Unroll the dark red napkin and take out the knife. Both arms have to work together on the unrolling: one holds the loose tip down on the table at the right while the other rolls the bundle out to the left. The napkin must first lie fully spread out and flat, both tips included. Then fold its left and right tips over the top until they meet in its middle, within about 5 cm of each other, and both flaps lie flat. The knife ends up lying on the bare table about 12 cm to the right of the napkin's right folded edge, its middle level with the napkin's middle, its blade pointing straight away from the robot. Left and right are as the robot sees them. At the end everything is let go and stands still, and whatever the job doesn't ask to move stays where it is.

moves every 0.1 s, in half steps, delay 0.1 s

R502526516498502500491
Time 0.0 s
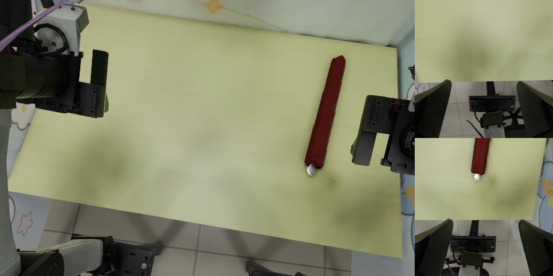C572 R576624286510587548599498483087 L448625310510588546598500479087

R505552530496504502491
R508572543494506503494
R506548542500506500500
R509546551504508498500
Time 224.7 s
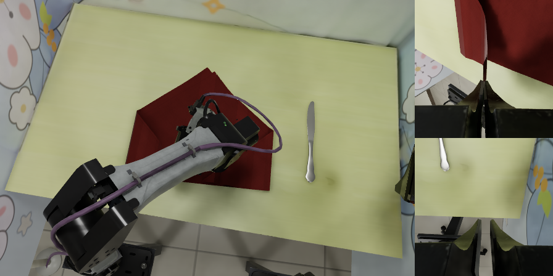C572 R597648274506592539599500486011 L479679294446577533579560489001

L489502493500500518500
L489502493500500518500
L489502493500500518500
L487498493500500516500
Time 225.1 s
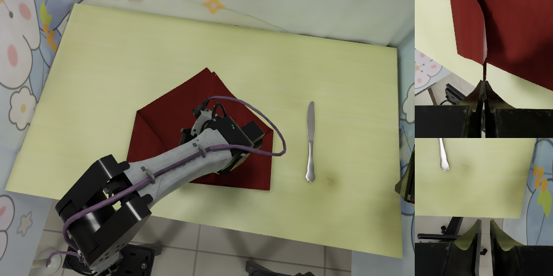C572 R597648274506592539599500486011 L481682294444576533578562490001

L483492494499500514500
L481488494499500514500
L479486494499500514500
L479486494499500514500
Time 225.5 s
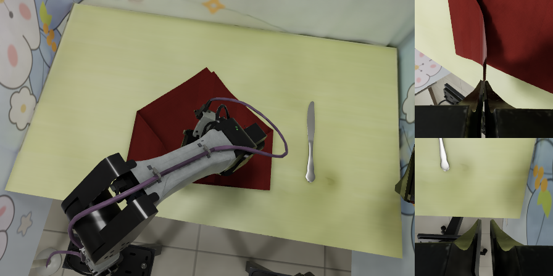C572 R597648274506592539599500486011 L481683294443575533577563491001

L479486494499502514500
L481488494497502512500
L485492495497502510500
L489496495497500508500
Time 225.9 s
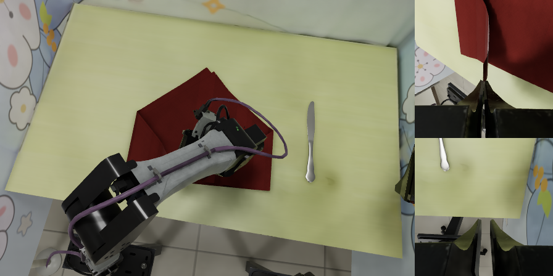C572 R597648274506592539599500486011 L480682294441573534575565491001

L494498497
L498500496
hold
hold
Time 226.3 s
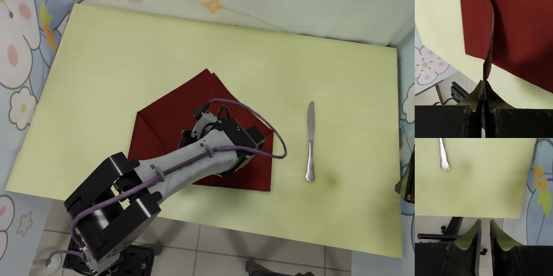C572 R597648274506592539599500486011 L479681293438571533573568491001

hold
hold
L518524496
L530542495
L536552494
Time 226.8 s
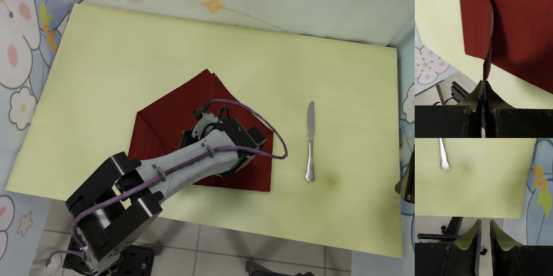C572 R597648274506592539599500486011 L479682293438571533572569490001

L536552494
L536546498503496490500
L534540501505496487500
L532538501503496488500
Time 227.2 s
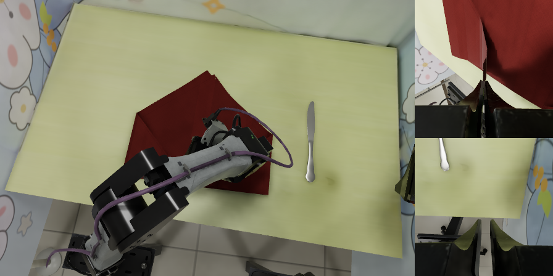C572 R597648274506592539599500486011 L483688292435569533569571488001

L530534501503496488500
L526532501503496488500
L524530500503496488500
L524530500501496488500
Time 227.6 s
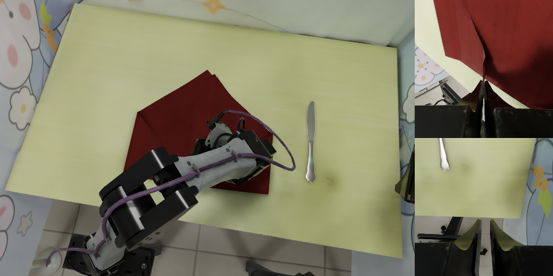C572 R597648274506592539599500486011 L485691292436569534570571488001

L524532500501496490500
L524530500501496490500
L520524500501496490500
L518520500501496490500
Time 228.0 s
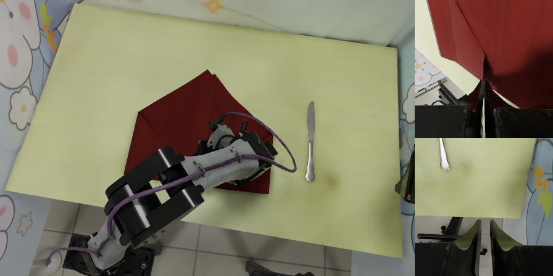C572 R597648274506592539599500486011 L486694292436569534570571488001

L516516500501496490500
L516516500501496490500
L514516499501496490500
L514516499501496490500
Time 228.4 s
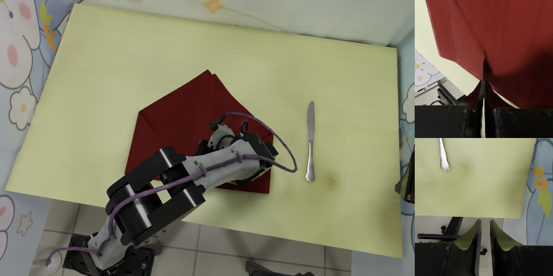C572 R597648274506592539599500486011 L487694292436569534570570489001

L512514499499496492500
L508510499499498494500
L504506500
hold
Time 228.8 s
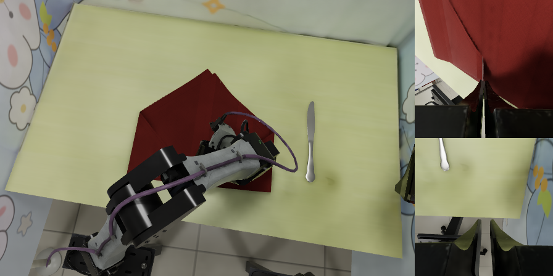C572 R597648274506592539599500486011 L488696292438571534573568490001

hold
hold
hold
hold
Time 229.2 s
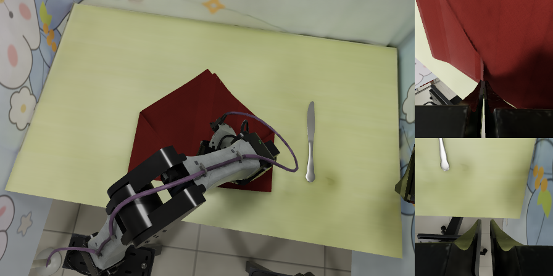C572 R597648274506592539599500486011 L489696292439572533573567490001

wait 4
L500498498497500492514
L500496498497500486511
L510496497495500472508
L520492498496502460500
L526494499495500448500
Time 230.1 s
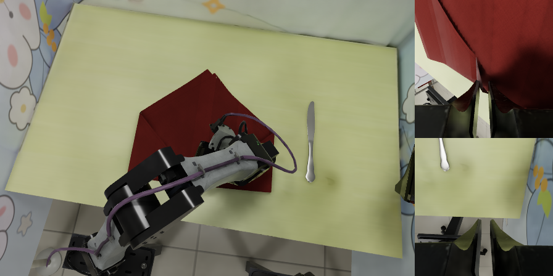C572 R597648274506592539599500486011 L489697291443576532577563488011

L530496503496500444500
L529500505496500442500
L529502507496502442500
L527502509497502448500
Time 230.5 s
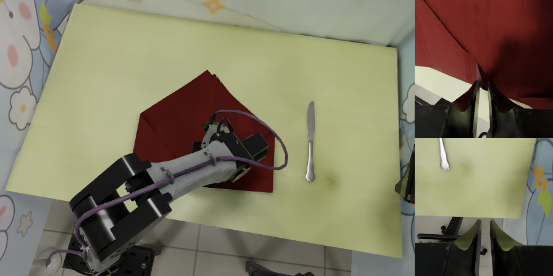C572 R597648274506592539599500486011 L491698290461588528589544488011

L529502509497502454500
L529494509501504466500
L527484509501502474500
L523468510504502478500
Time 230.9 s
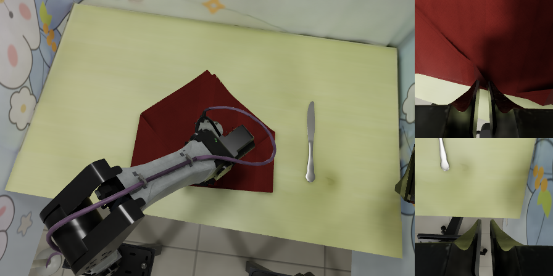C572 R597648274506592539599500486011 L491698289475593525595529487011

L519452510504500478500
L506434516508502477500
L490422519510502477500
L461430528508502479500
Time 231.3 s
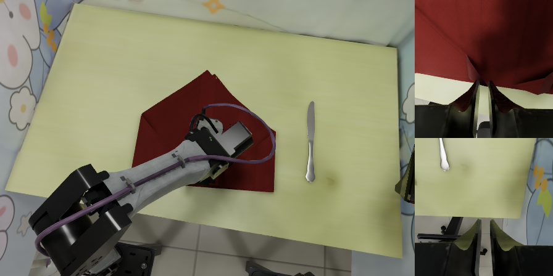C572 R597648274506592539599500486011 L493694290482595525597522487011

L437446533506502481500
L417466531505504485500
L436480521503506490500
L446486526507510485500
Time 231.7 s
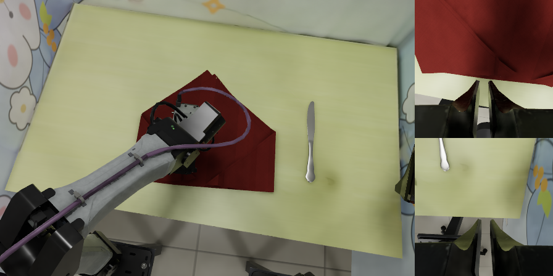C572 R597648274506592539599500486011 L482687294488596526598515491011

L447488534510510483500
L434492539512510481500
L452488539514508482500
L460492540516512482500
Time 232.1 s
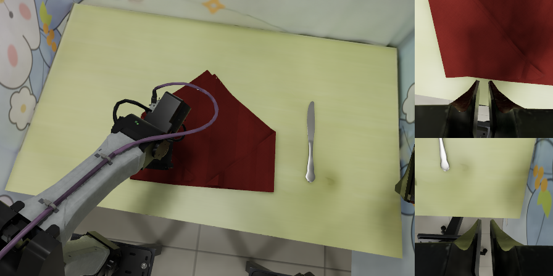C572 R597648274506592539599500486011 L470687297491597525599511492011

L466496540516512482500
L464500538514512482500
L466496540516508484500
L478494538516510484500
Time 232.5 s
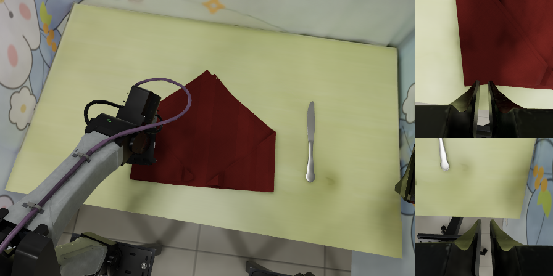C572 R597648274506592539599500486011 L462689300496597525599506491011

L487492533517510486500
L491492529517510490500
L492494525517508492500
L492496523515506492500
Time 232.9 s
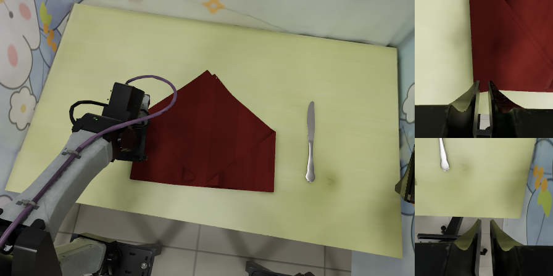C572 R597648274506592539599500486011 L458690302500597526599503489011

L491496525515504492500
L491494527516504494500
L491496525516504494500
L494496523514504495500
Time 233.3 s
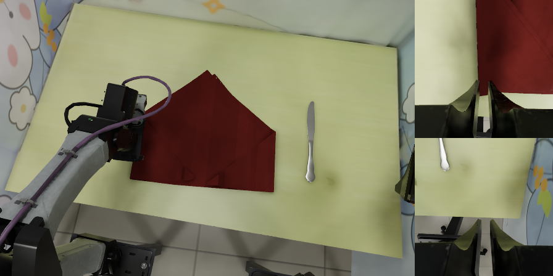C572 R597648274506592539599500486011 L456691302501596526599502488011

L498494520514504495500
L502492520514504495500
L502492520514502495500
L502492518514502495500
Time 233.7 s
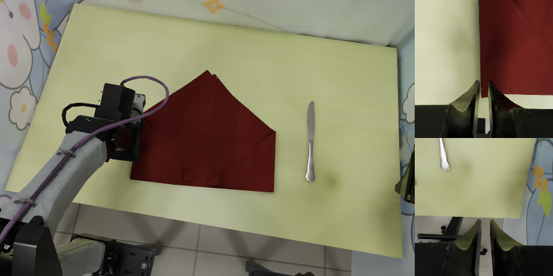C572 R597648274506592539599500486011 L456691303502596527599502487011

L502492518514502495500
L502490516512502497500
L504488516510502497500
L503492512506500497500
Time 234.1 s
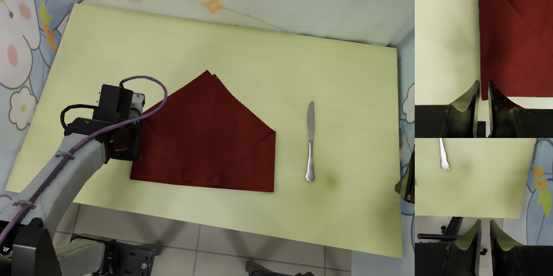C572 R597648274506592539599500486011 L456691304503595530599501487011

L501496506
hold
hold
hold
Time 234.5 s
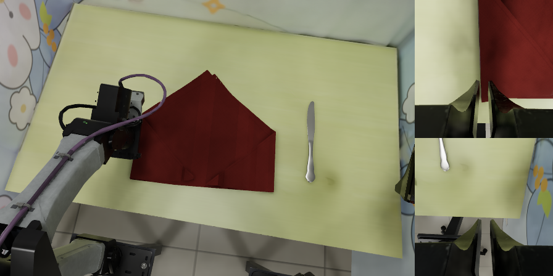C572 R597648274506592539599500486011 L456691305504595532599500487011

hold
L510508499
L518516498
L520518498
L516526494
L511532493
L507534491
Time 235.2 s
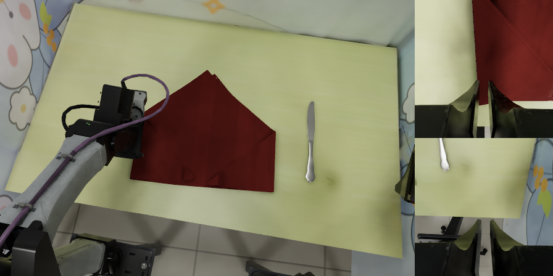C572 R597648274506592539599500486011 L457691306505594534599500486011

L507534491496496502500
L507536491494496503500
L505538491494496503500
L505536493494496503500
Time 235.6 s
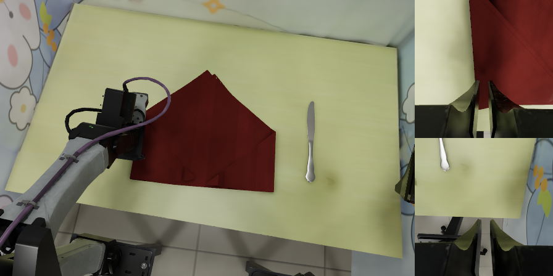C572 R597648274506592539599500486011 L458694306506594534599499486011

L503530492494496503500
L503522492494498503500
L503520492494498503500
L503520490494498503500
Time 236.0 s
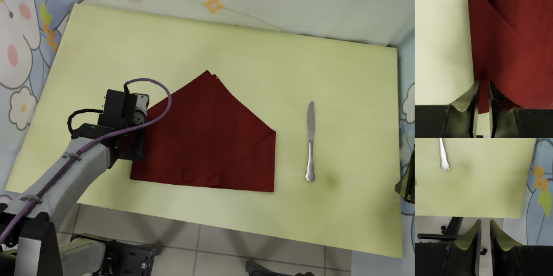C572 R597648274506592539599500486011 L458695306506594535599499486011

L503520490494496503500
L503518490494496503500
L499512490494496503500
L495506494
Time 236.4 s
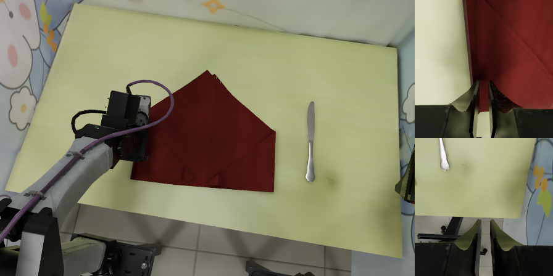C572 R597648274506592539599500486011 L459697305506594533599499486011

L496502496
L496500498
L496500498
L498500496
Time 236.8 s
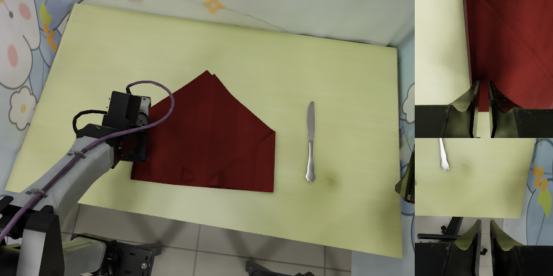C572 R597648274506592539599500486011 L459698305505594532599499487011

L498500498
hold
hold
hold
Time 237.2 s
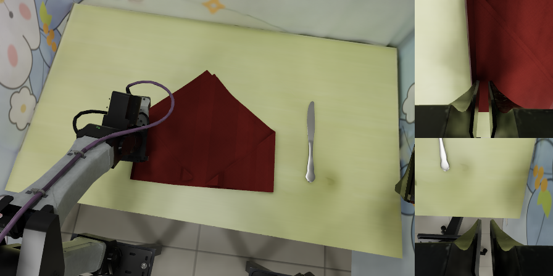C572 R597648274506592539599500486011 L459698305504594532599500488011

hold
R475516509499498508540
R451532517500498516540 L500500498
R434544523498498522534
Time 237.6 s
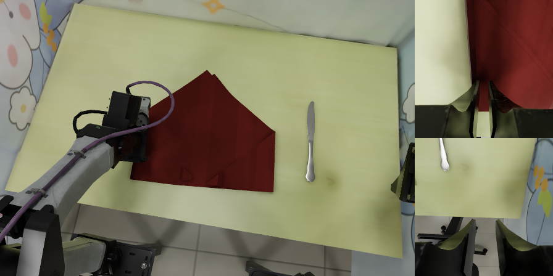C572 R596649275505592539599501486038 L459698305504595532599500488011

R427548530501500526510
R425542536507500525506 L500502500
R425540538509502525500
R424540540509502525500
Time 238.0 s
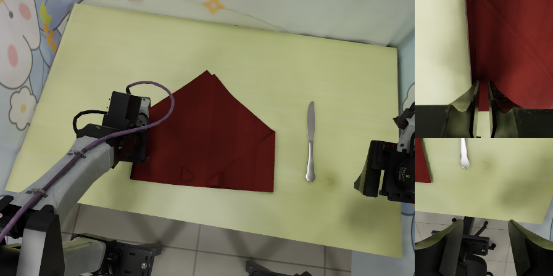C572 R585657277493594534599512488059 L459698305504595532599500488011

R422538542509502527500
R424536542511502525500
R422538540509502527500
R420540540509502529500 L500502500
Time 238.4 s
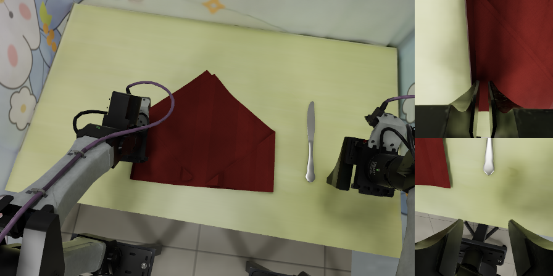C572 R574665281483593533597522489059 L459698305504595532599500488011

R422538542509502529500 L500504500
R422540542507502529500
R420544544505502532500
R422546542503502532500
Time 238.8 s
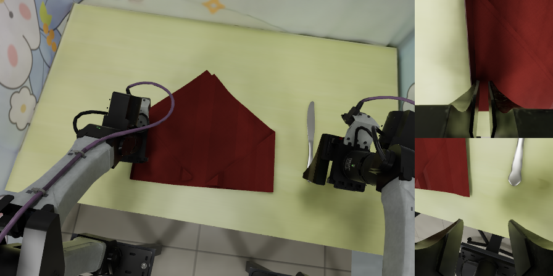C572 R563671285473590535594532490059 L458698304504595531599500488011

R425548538503502530500
R433544533505502526500
R441538530504502524500 L502502502
R451532527504502520500 L500502502
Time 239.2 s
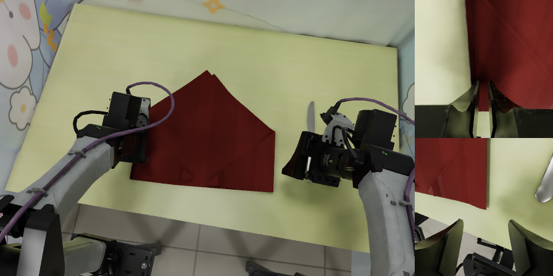C572 R554679289464587534590542489059 L458698304504595531599500488011

R460528522504502516500 L500502502
R467526515503502514500 L500504502
R473526511503500512500 L500504502
R477524508503500510500 L502504502
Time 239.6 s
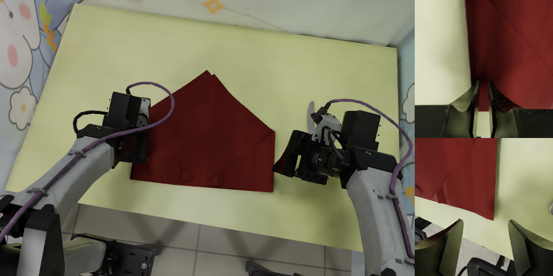C572 R550683291461585535588545489059 L458698304504595531599500488011

R477524508501500510500 L502502502
R477522506501500508500 L500504502
R476522504501498508500 L500504502
R478520502501498508500 L502504502
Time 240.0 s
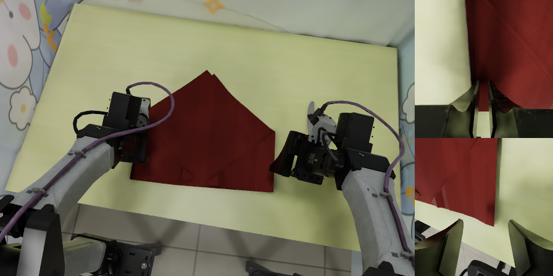C572 R548686291460585536588546489059 L458698304504595531599500488011

R482516502501498508500 L502504502
R484512504501500508500 L500504502
R484508502499500508500 L500504502
R484508500499498508500 L500504502
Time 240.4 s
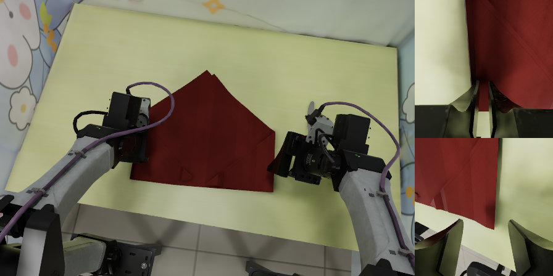C572 R548687292460584537588546489059 L458698304504595531599500488011

R484508498499498508500 L502504502
R484508498499498508500 L502504502
R486506497499498506500 L500504502
R490504499 L500504502
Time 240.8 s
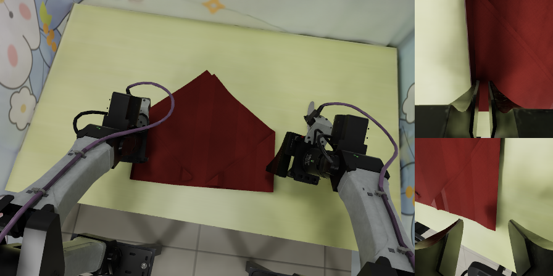C572 R547688292459584536587547489059 L458698304504595531599500488011

R494500501 L502504502
L502504502
L502504502
L500504502
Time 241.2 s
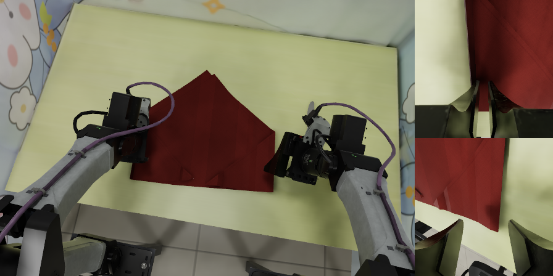C572 R546688292458583536587549489059 L458698304504595531599500488011

L500504502
R480504498496500484460 L500504502
R459506496495500470460 L502504502
R449508493494502456460 L502502502
